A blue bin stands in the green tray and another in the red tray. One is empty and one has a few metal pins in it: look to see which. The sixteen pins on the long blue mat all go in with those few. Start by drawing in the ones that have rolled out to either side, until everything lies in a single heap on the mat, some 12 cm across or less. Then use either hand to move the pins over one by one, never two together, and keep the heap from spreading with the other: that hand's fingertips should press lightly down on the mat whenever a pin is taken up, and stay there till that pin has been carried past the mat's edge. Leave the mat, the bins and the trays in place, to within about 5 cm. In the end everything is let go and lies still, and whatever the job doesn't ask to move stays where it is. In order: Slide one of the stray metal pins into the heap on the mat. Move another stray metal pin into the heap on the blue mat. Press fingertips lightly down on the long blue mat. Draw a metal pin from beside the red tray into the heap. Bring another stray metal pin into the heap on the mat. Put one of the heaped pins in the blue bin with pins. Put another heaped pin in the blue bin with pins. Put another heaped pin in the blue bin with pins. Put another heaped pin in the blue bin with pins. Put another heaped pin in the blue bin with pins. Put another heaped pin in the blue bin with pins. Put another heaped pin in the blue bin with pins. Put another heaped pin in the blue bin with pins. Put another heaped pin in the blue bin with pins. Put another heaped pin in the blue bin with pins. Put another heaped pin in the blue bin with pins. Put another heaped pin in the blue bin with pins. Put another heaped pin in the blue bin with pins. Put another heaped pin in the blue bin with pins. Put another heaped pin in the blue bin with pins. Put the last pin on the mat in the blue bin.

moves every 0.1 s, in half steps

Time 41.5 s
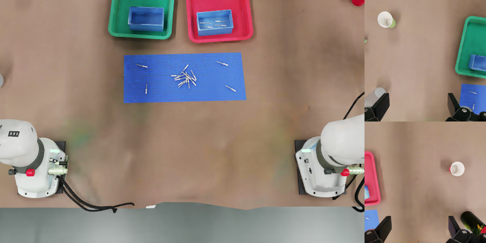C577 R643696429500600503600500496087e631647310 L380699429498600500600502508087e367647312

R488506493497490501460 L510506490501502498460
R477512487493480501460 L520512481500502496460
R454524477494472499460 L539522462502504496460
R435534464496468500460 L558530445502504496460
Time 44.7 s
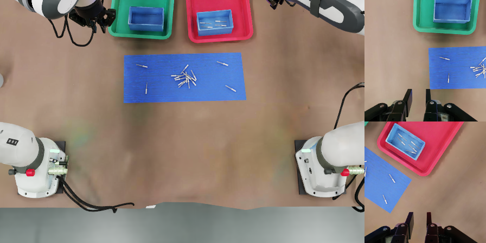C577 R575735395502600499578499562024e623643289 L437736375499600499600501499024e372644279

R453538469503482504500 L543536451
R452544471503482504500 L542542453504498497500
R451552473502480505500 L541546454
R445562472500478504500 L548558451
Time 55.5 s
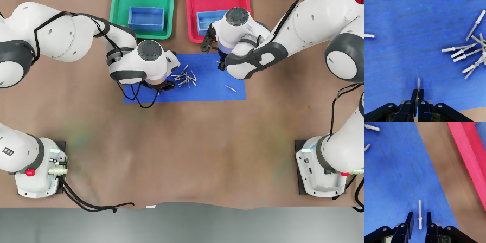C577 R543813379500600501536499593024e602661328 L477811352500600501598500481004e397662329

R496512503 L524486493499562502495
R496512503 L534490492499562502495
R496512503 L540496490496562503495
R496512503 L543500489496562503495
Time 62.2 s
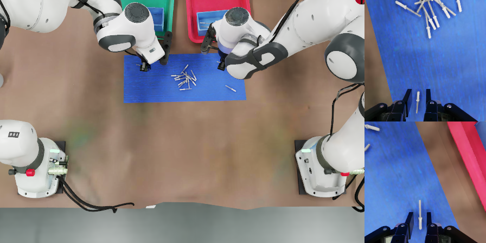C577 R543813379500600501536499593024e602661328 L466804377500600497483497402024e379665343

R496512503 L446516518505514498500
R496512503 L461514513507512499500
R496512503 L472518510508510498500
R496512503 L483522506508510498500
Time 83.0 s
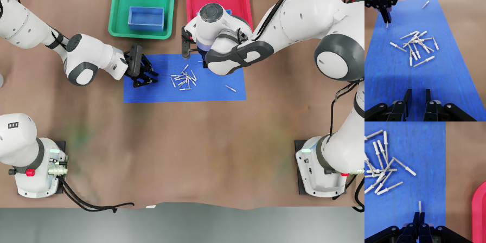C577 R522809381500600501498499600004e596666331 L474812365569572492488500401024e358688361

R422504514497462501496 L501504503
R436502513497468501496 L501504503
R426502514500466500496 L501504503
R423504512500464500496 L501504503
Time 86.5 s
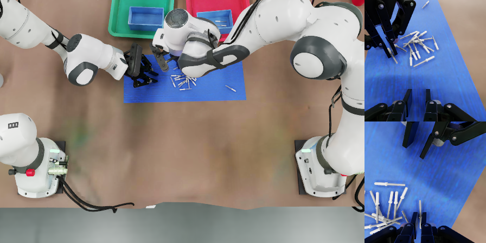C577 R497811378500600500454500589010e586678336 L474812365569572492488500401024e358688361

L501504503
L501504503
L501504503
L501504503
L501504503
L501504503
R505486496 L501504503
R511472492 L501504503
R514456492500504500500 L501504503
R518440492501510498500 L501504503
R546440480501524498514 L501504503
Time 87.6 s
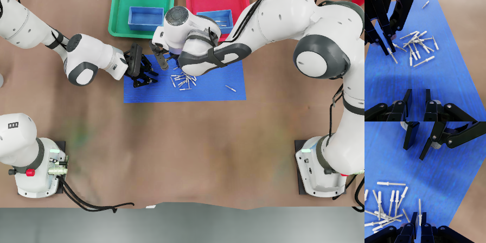C577 R497808378499600500455500589011e588676335 L474812365569572492488500401024e358688361

R572448465501538498514 L501504503
R574462461501536498511 L501504503
R585472453500540500500 L501504503
R589478451501546503500 L501504503
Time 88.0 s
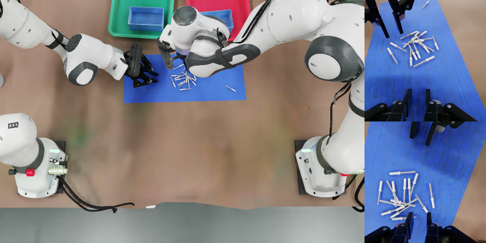C577 R506804374501600499469501595024e592669332 L474812365569572492488500401024e358688361

R579482457501542503500 L501504503
R586484456504544502500 L501504503
R590482456504548502500 L501504503
R580482462504542502500 L501504503
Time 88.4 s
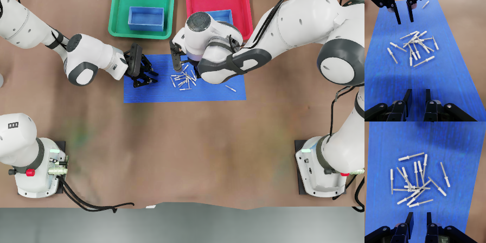C577 R516804368502600498486502599024e597663327 L474812365569572492488500401024e358688361

R588482462505544503500 L501504503
R592480462505548503500 L501504503
R580482467505544503500 L501504503
R587480463505546503500 L501504503
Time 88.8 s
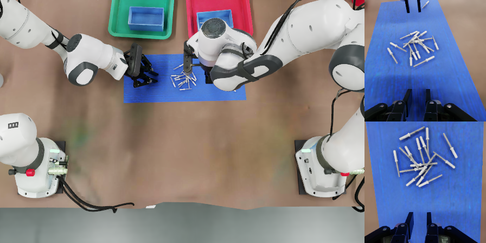C577 R527804363502600498504502600024e601658322 L474812365569572492488500401024e358688361

R589480463505548503500 L501504503
R579480468505544503500 L501504503
R585482467505546503500 L501504503
R586482468505548503500 L501504503
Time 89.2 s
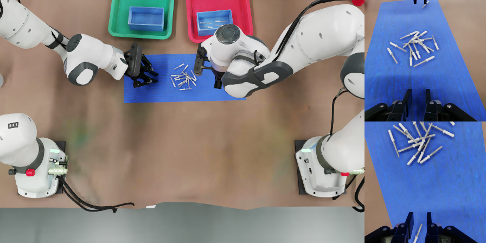C577 R537804358502600498522502598024e604654316 L474812365569572492488500401024e358688361

R578482470505544503500 L501504503
R570496477507544504500 L501504503
R555506483507544504500 L501504503
R546514487507542504500 L501504503
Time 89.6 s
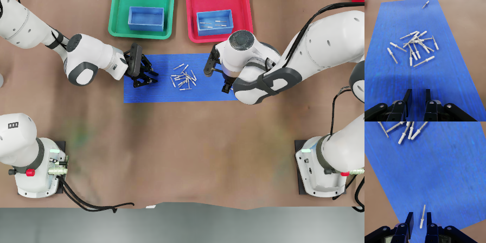C577 R546806354502600498539501592024e607651312 L474812365569572492488500401024e358688361

R533510491505534503500 L501504503
R520512497505528503500 L501504503
R509512500505522503500 L501504503
R504512502505518503500 L501504503
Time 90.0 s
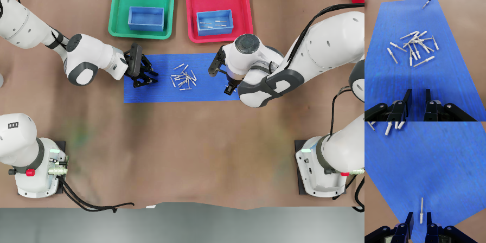C577 R549808352501600498548501588024e607651313 L474812365569572492488500401024e358688361

R501516503505514503500 L501504503
R501518503504512502500 L501504503
R500518504504510502500 L501504503
R500516504504510502500 L501504503
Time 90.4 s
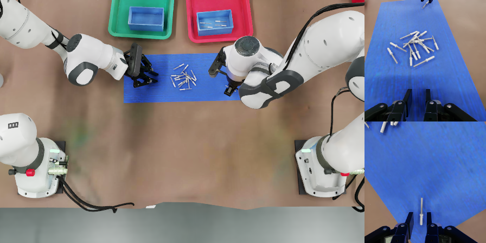C577 R550810352502600499550500587024e606652314 L474812365569572492488500401024e358688361

R499514506503508504500 L501504503
R496512507503508504500 L501504503
R496508507505508503500 L501504503
R496506507505508503500 L501504503
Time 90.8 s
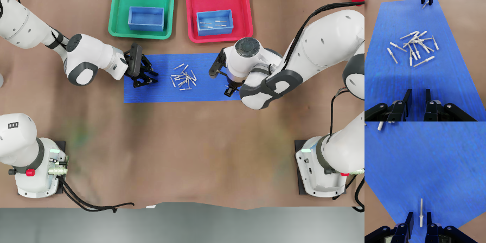C577 R550812352501600499550501586024e605653315 L474812365569572492488500401024e358688361

R496502507504508502500 L501504503
R496500507504508502500 L501504503
R496500507504508502500 L501504503
R496500507504508502500 L501504503
R496500507504508502500 L501504503
R496500507504508502500 L501504503
R498500508504508502500 L501504503
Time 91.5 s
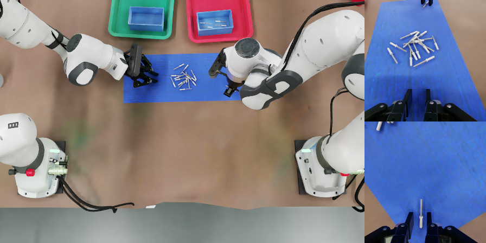C577 R550812352501600499551500586024e605653315 L474812365569572492488500401024e358688361

R496500507504506502500 L501504503
R498500504 L501504503
L501504503
L501504503
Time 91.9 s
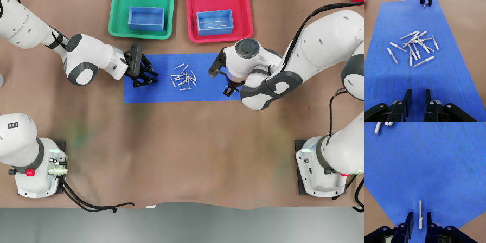C577 R549812352501600500553500585024e604653315 L474812365569572492488500401024e358688361

L501504503
L501504503
R501502503 L501504503
R502502501500500500476 L501504503
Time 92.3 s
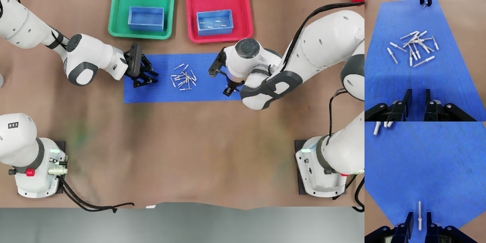C577 R549812353500600500553500585022e604653315 L474812365569572492488500401024e358688361

R501502498500500500476 L501504503
R501500498500500500479 L501504503
R500500500500500500490 L501504503
R500500500500500500495 L501504503
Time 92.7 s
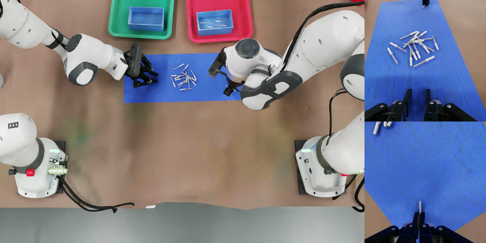C577 R549812353500600500553500585005e604653315 L474812365569572492488500401024e358688361

R500500500500500500495 L501504503
R500500500500500500495 L501504503
L501504503
L501504503
L501504503
L501504503
R504486497 L501504503
R507474495 L501504503
R499474497500510500495 L501504503
R493474501500518500495 L501504503
R479478509500526500495 L501504503
R464482515498530499495 L501504503
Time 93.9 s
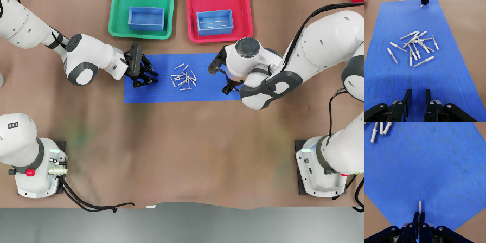C577 R548811354499600501560499580005e604653315 L474812365569572492488500401024e358688361

R441484524498532499495 L501504503
R424488534496532498495 L501504503
R413496541495532497495 L501504503
R408502543495532497495 L501504503
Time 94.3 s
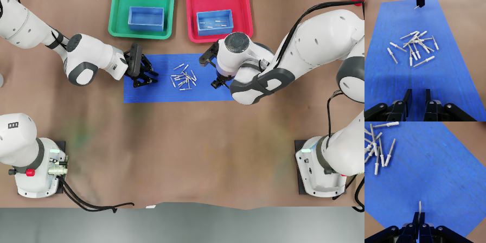C577 R538808359499600503571499571005e601655316 L474812365569572492488500401024e358688361

R431508533495524497495 L501504503
R431510533495524497495 L501504503
R431508533493526496495 L501504503
R443504528495522497495 L501504503
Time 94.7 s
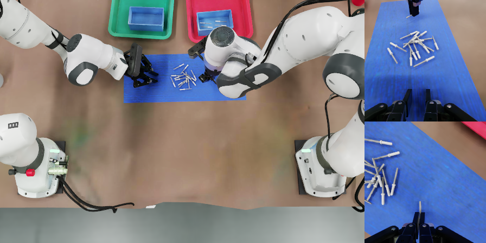C577 R528809364499600503579499562005e596659319 L474812365569572492488500401024e358688361

R443502525495520497495 L501504503
R447502521495520497495 L501504503
R450502520493518496495 L501504503
R456502517494516499495 L501504503
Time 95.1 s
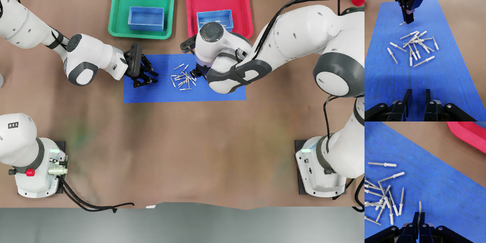C577 R521809367499600503584499555005e593662321 L474812365569572492488500401024e358688361

R463504514494516499495 L501504503
R469504510494514499495 L501504503
R476504507493514496495 L501504503
R477504505493512496495 L501504503
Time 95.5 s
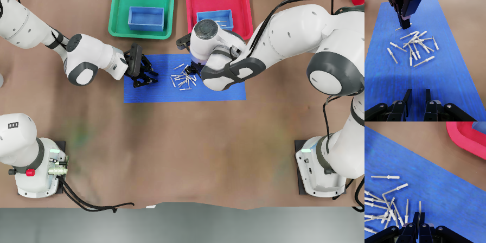C577 R517810370499600503587500550005e590664323 L474812365569572492488500401024e358688361

R477502504495512497495 L501504503
R483506502495508497495 L501504503
R487510499495506497495 L501504503
R492508498495504497495 L501504503
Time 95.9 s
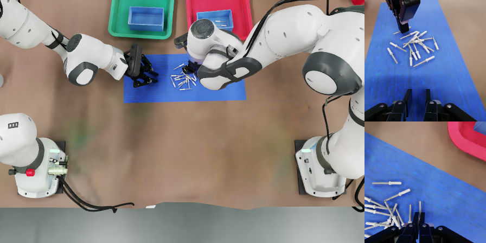C577 R515811370499600503588499547005e589666324 L474812365569572492488500401024e358688361

R495504497495504497495 L501504503
R495500497495502497495 L501504503
R495498497494502499495 L501504503
R495496497 L501504503
R496496495494502499495 L501504503
R497496496494502499495 L501504503
R497496496495502497495 L501504503
R497496496 L501504503
R497496496 L501504503
R497496496 L501504503
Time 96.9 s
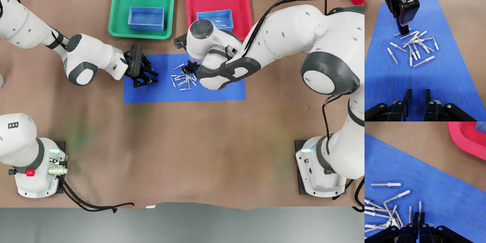C577 R515812371500600502588499547005e588666324 L474812365569572492488500401024e358688361

R496496495 L501504503
R496496495 L501504503
R496498495 L501504503
R497500496 L501504503
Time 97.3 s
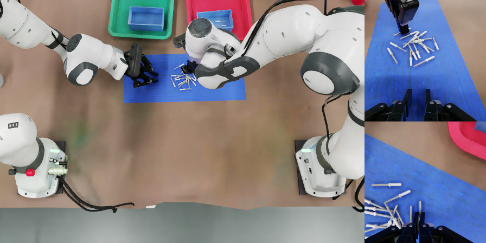C577 R515811370501600501589499546005e588666324 L474812365569572492488500401024e358688361

L501504503
L501504503
L501504503
L501504503
R499500497497500501514 L501504503
R499500497499498502505 L501504503
L501504503
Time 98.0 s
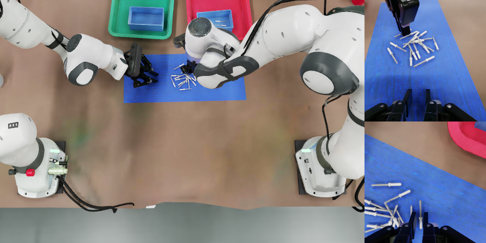C577 R515811370501600500589499545012e588666324 L474812365569572492488500401024e358688361

R499500497499496502495 L501504503
L501504503
L501504503
L501504503
L501504503
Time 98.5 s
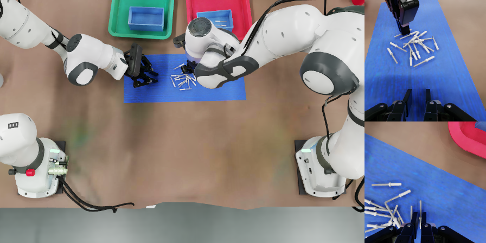C577 R515811370501600500589499545010e588666324 L474812365569572492488500401024e358688361

L501504503
L501504503
L501504503
R505486496 L501504503
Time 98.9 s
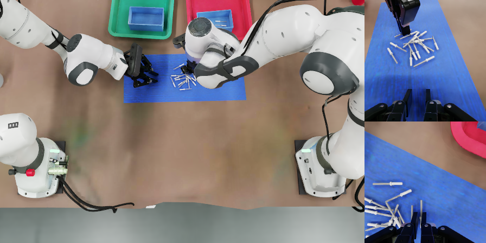C577 R514811370500600500589500546010e588666324 L474812365569572492488500401024e358688361

R510472494 L501504503
R509464496 L501504503
R511458497 L501504503
R515450494501484498506 L501504503
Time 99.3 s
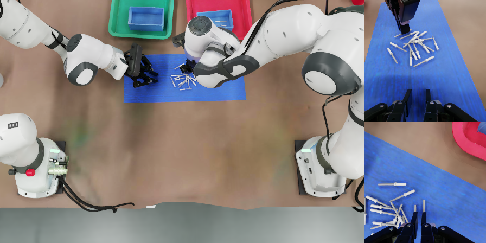C577 R513809370499600500588501547010e589665324 L474812365569572492488500401024e358688361

R516444493501468498506 L501504503
R511444483499456497500 L501504503
R506446476501450498500 L501504503
R502460467502446496500 L501504503
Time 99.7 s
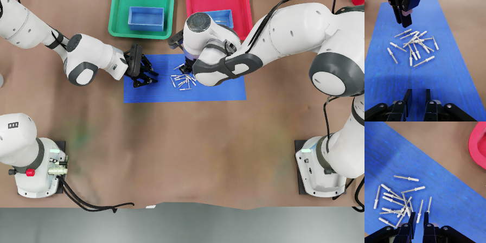C577 R511803368499600499576502565016e591663322 L474812365569572492488500401024e358688361

R496472461502444496500 L501504503
R495482459502444496500 L501504503
R494488460505442496500 L501504503
R494490465505442496500 L501504503
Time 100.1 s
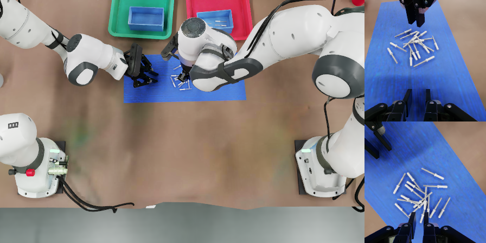C577 R507801362498600498555502583016e591662321 L474812365569572492488500401024e358688361

R493492467505442496500 L501504503
R493496467504442497500 L501504503
R490500469504444497500 L501504503
R497502480504460497500 L501504503
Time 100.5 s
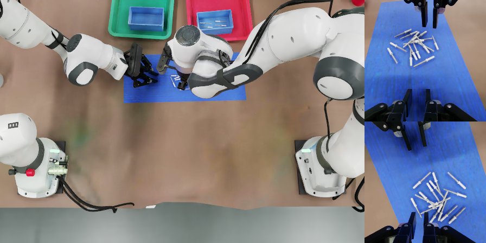C577 R504801355499600498530502595016e591662320 L474812365569572492488500401024e358688361

R501510487504462497500 L501504503
R502516492504464497500 L501504503
R501520494504466497500 L501504503
R501518498504474497500 L501504503
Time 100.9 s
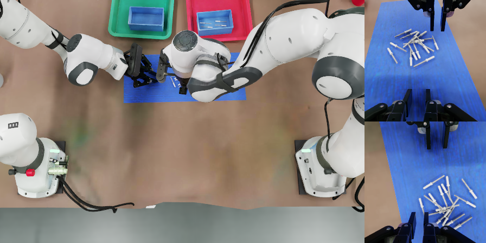C577 R503802353500600498513502599016e590663321 L474812365569572492488500401024e358688361

R501518503504474497500 L501504503
R500516509504472500500 L501504503
R499518511504468500500 L501504503
R498516512504472502500 L501504503
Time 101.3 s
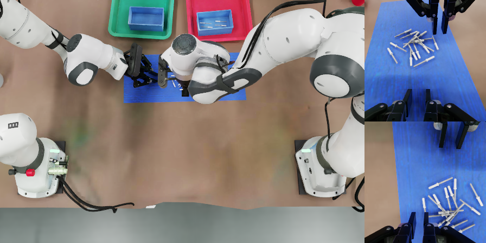C577 R504805352501600499500501600016e589664322 L474812365569572492488500401024e358688361

R495516513504478502500 L501504503
R493514512504484502500 L501504503
R493510512504490502500 L501504503
R491506511504494502500 L501504503
